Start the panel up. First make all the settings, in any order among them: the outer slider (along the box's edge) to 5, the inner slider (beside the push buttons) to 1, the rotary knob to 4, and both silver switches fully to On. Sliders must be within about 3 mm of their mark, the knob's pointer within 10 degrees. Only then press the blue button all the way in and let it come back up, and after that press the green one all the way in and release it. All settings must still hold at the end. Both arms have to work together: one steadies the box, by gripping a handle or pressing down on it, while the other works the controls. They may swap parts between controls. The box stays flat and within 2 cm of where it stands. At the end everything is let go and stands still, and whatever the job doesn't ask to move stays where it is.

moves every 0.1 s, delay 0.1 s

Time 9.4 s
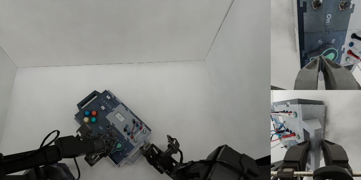C562 R511735303447569550450428548023 L475721302521595522567469568000

R507505498498501498490 L467505526
R507505498498501498490 L468504528
R507505498498501498490 L470504529499498500500
R507505498498501498490 L470503531
R507505498498502498490 L480503522
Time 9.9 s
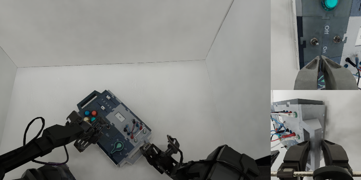C562 R511735303447569550450428548023 L463721315520596522568470567000

R507505498498502498490 L482513515
R507505498498501498490 L482525509498500501500
R507504498498501498490 L489526501
R507505498498501498490 L499521490498499501500
R507505498498502498490 L510512483
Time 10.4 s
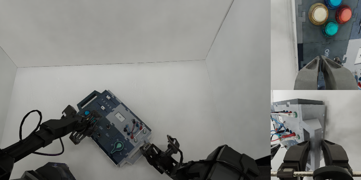C562 R511735303447569550450428548023 L458726322520595522567470568000

R507505497498501498490 L513507481
R507505497498501498490 L503504499499500501500
R507505498498501498490 L493503516
R507505498498501498490 L497502527
R507505498498502498490 L505502531
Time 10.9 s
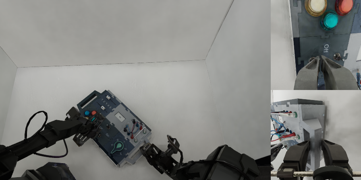C562 R511735303447569550450428548023 L461727322520595522567470568000

R507505498498502498490 L514502525
R507505497498501498490 L517501521
R507505498498501498490 L518501509
R507505498498502498490 L519502499500501500500
R506505498498501498490 L516502490
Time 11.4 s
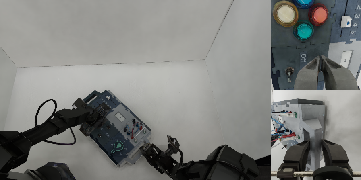C562 R511735303447569550450428548023 L467727331520596522566471569000

R507505498498501498490 L512502486
R507505498498501498490 L502494498
R507505498498502498490 L491486510500500499500
R506505498498501498490 L491487511
R506505498498501498490 L490487518
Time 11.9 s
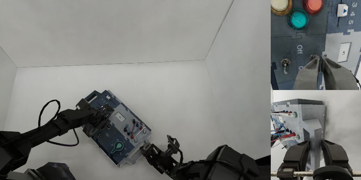C562 R511735303447569550450428548023 L469725330520596521567471568000

R507505498498502498490 L494487520
R507505498498501498490 L494487521500499500500
R506505498498501498490 L495492515
R507505498498501498490 L496496512
R507505498498501498490 L496497512
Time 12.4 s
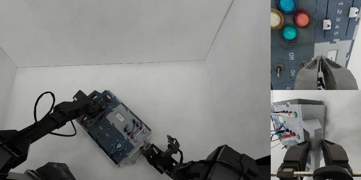C562 R511735303447569550450428548023 L468719337520595522566470569000

R506504498 L496497511
R507505497498501498490 L495498510
R506505498498501498490 L496498509
R507505498498501498490 L496498510
R507505498498501498490 L496498509
